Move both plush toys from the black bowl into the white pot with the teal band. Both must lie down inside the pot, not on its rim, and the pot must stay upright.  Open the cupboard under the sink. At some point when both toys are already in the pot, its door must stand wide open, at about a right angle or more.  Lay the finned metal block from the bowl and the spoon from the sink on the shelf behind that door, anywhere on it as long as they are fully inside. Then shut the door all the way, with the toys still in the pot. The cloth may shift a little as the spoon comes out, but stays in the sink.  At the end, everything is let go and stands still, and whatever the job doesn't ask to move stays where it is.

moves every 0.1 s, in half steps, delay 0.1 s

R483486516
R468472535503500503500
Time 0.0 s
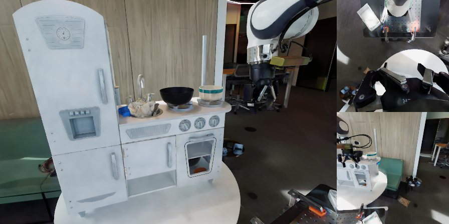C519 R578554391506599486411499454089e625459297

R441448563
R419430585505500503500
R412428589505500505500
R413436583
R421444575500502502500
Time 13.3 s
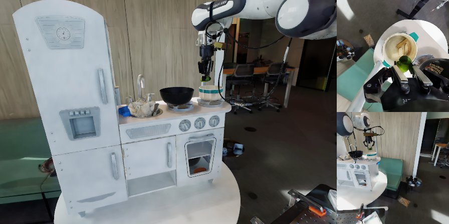C519 R548536481500600500439500421038e593481371

R512496486
R509496488
R506500491
R501504494
R498506500
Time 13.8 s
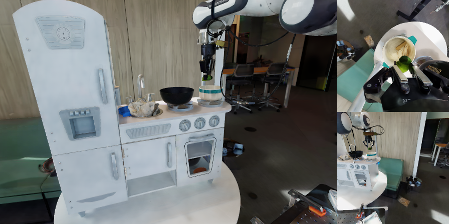C519 R550534479501600499440500420038e594479369

R495506505
R494504507
R494502507
R497500505
R497498503
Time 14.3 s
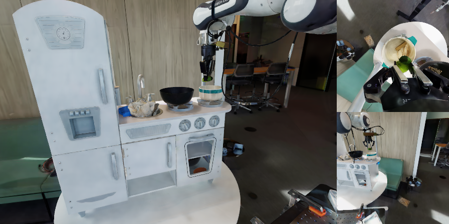C519 R550535479501600500440500420038e595478369

R499500504
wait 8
R505522503
R512544503
R512564501
R511572497
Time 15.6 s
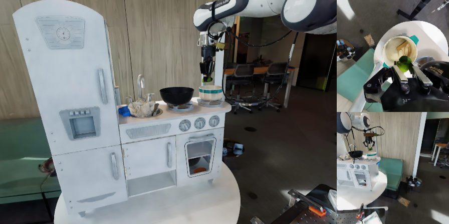C519 R550538480500600501440501420038e595478369

R506566493
R504546491
R504536491
R504530491
R504528491
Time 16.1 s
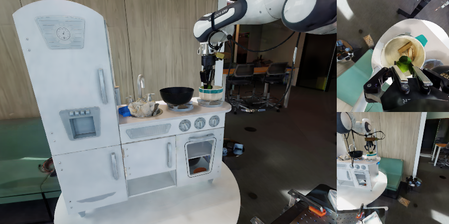C519 R550548481501600500440500420038e595478369

R504526491
R504524491
R504524491
R504524491
R506520491
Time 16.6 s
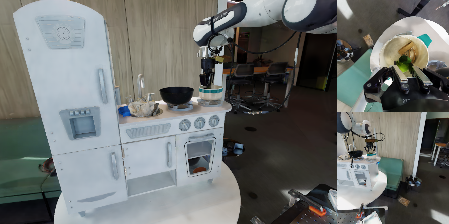C519 R550552480501600500440500420038e595478369

R506514491
R506508491
R506504491500500500514
R506504491500500500514
R506502491500500500514
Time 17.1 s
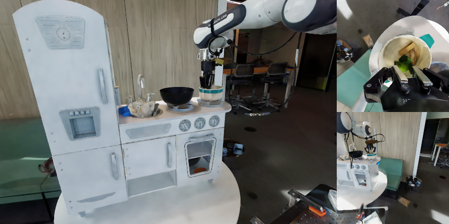C519 R550554480501600500440500420044e595478369

R504500491498500500508
R504496493
R503496495
R503496495
R501498496
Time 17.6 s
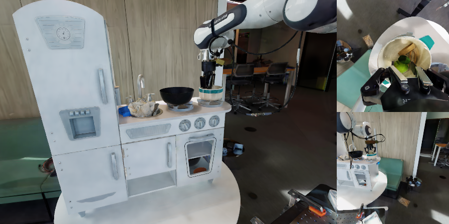C519 R551554480501600500440500420052e595478368

hold
hold
hold
hold
hold
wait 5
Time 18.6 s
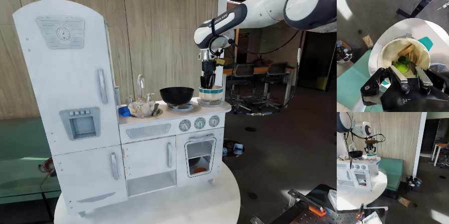C519 R551554479501600499440500420052e596477368

hold
R498472501
R498446501
R495400503502498500500
R491368502502496500500
R471386493500480498513
R451418483501464496513
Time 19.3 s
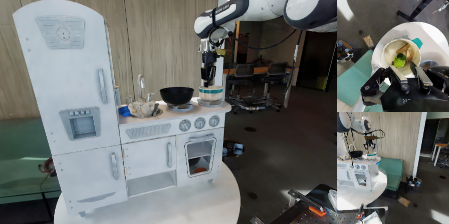C519 R551538478501600499442500418055e595477368

R433464479500454492511
R425494477500448490500
R426508481501446488500
R430512484501446488500
R433510487501446488500
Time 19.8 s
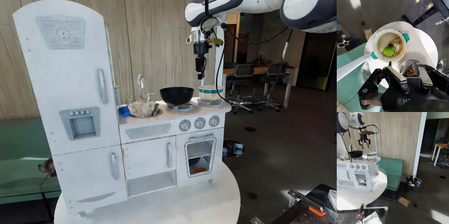C519 R538533470506600499471501404066e590478367

R433508487501446488500
R433506487501446488500
R435506488501448488500
R451504496502462490500
R457504499502466492500
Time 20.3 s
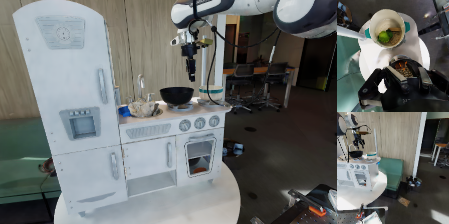C519 R526534464513599501504501400066e585481366

R464504503501470494500
R466504504501472494500
R468504504503476495500
R475504508503484497500
R478502507503486497500
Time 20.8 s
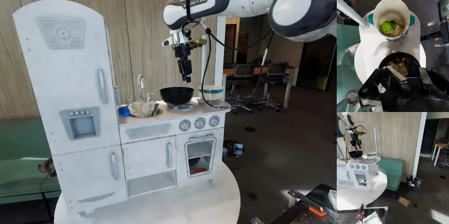C519 R520534462515599503520500402066e581483366

R480502507503486497500
R480502507503486497500
R478502507503486497500
R476502506503486497500
R480502507502490499500
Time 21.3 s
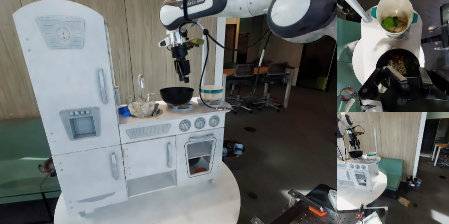C519 R517534461516599504528499404066e580483366

R485502511502494499500
R491502512
R494502515
R494502515
R495502513
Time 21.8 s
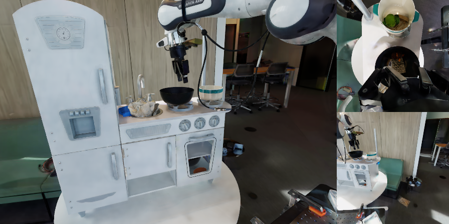C519 R516534461517598505531499405066e579484366

R495504511
R496504507
R499502506
hold
hold
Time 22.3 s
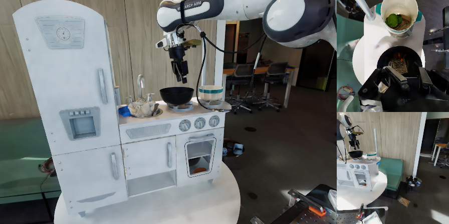C519 R515535462517598506531500405066e578486367

hold
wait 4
R506524500
R510550500
R514570503
R514574503
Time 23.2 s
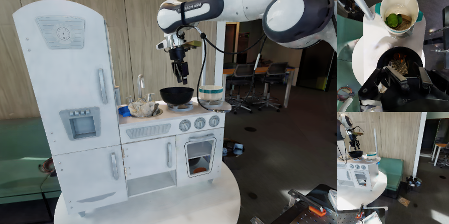C519 R516539463518598505531499405066e579486368

R514566501
R511544497
R510532492
R510524492
R510520492
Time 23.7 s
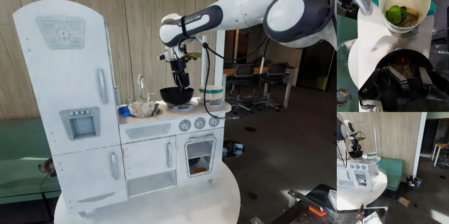C519 R517550464518598504532498405066e580485368

R510518492
R510518494
R508518494
R508518494
R508514494
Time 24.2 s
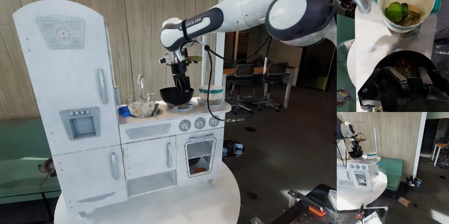C519 R518553464518598504532498405066e581485368

R508508494
R506502493
R505500495503502503500
R505498495505502503500
R506500491
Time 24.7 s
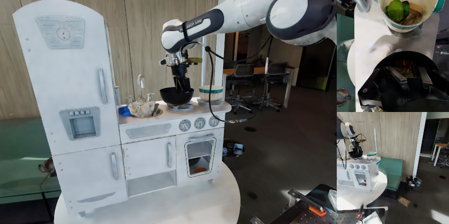C519 R518554465517598506532500405066e581484367

R507506489
R507512489
R504514493
R501512496
R500506500
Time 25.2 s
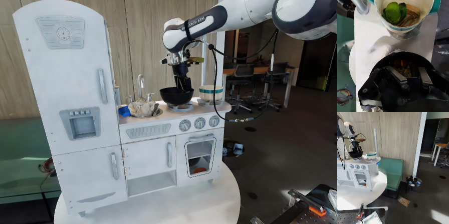C519 R519554463517598506532501405066e583481366

hold
R497498503
R497498503
R497498503
R497498503
R497498503
R497498503
R497498503
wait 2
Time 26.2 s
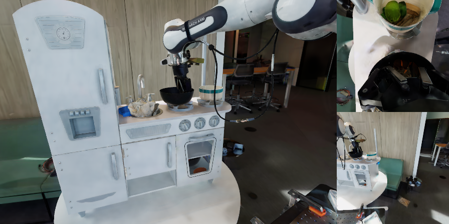C519 R519554463517598506531501405066e583481366

hold
hold
R498502500498500500460
R498502500498500500460
R500502500498500500460
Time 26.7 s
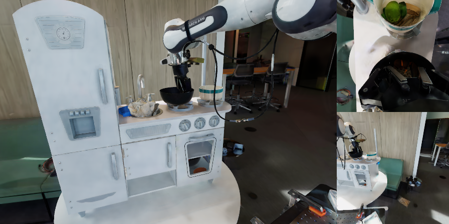C519 R519554463516598506531501405053e583481366

R500504500499500498460
R500502500499500498460
R500502498499500498464
R500500498499500498464
R502500499498500500464
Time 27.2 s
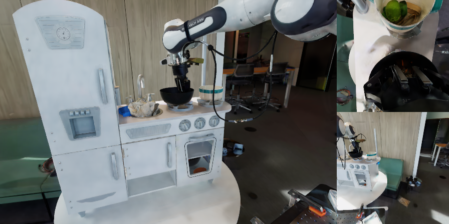C519 R519555464517598506531500405037e582482366

hold
hold
hold
hold
R500476500
R498454500
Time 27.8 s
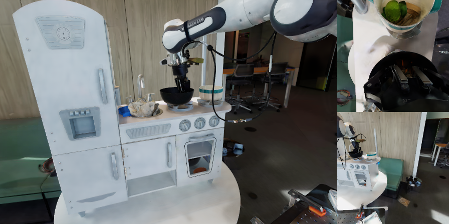C519 R519554463517598505531500405037e582482366

R494416499
R488388497
R516390508501502504490
R544404521500504508490
R574444535500508510490
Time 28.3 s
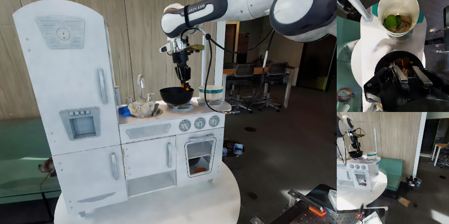C519 R520537463516599505529500404037e583482366

R592474537497508512490
R597492533497510512490
R596500526497508512490
R593504523499508512490
R588504520501508511490
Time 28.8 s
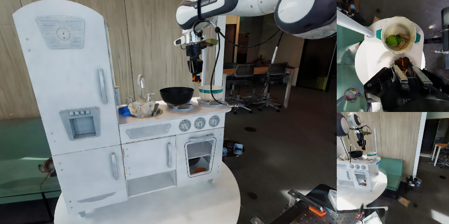C519 R537534471510599501523499403037e589480368

R586504520501508511490
R581502516501508511490
R571502514501506511490
R561502511504506509490
R542502504504504507490
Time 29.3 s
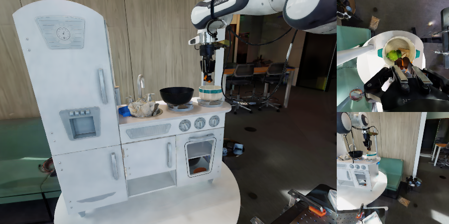C519 R552534476505600499517498402037e595478368

R532502502505502505490
R527502501505502505490
R527500501505502505490
R527500501505502505490
R527500501
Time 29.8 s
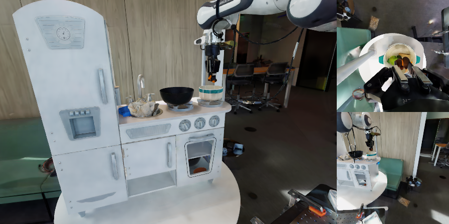C519 R556535478503600498515498401036e598477368

R526500502
R524500502503500503490
R522500501
R516500500
R511500497
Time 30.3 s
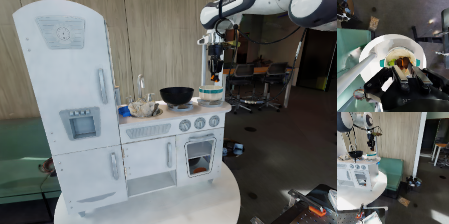C519 R560535479502600498514498401036e599476368

R507500496
R505500495
R505500495
R505500495
R505502495
R506504493
R504506493
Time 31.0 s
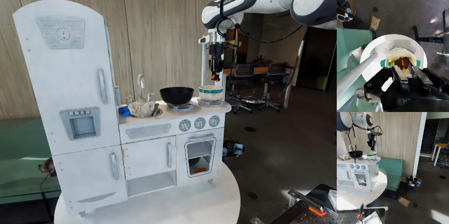C519 R561534479501600500515500401036e600475367

R501508494
R499506498
R496504499
hold
R497498503
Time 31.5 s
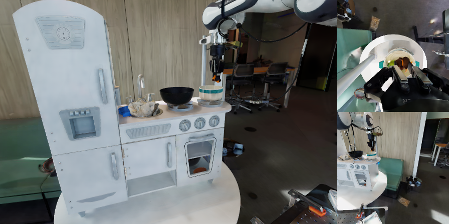C519 R561535478501600500515500401036e600474366

R497498503
R499498504
R499498504
R499498504
R499498504
R499498504
R499498504
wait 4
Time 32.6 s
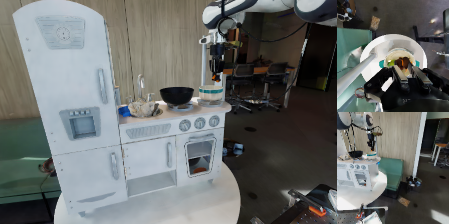C519 R561535478501600500515500401036e600474366

hold
R500524500
R500544500
R500562500
R500568500
R503562497
R503544495
R504534493
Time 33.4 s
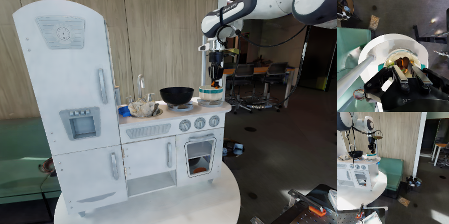C519 R560545479501600499515499401036e600475367

R504528493
R504526493
R504526493
R504526493
R506526493
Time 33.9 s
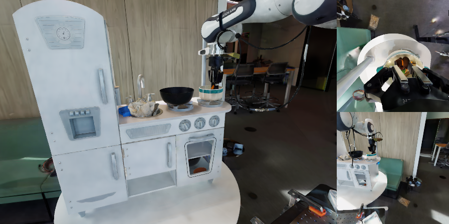C519 R560549479501600499515499401036e600475367

R506524493
R506518493
R504514493
R504510493502502500514
R504506493502502500514
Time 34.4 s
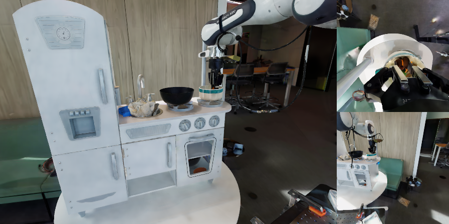C519 R560551479501600499515499401036e600475367

R504506493502502500514
R504504493502502500508
R504504491
R502500490
R502496490
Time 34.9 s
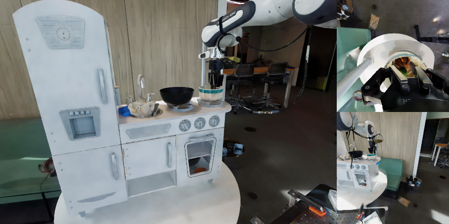C519 R561553479500600500515500401050e600475367

R502494492
R501496496
hold
hold
R500502502
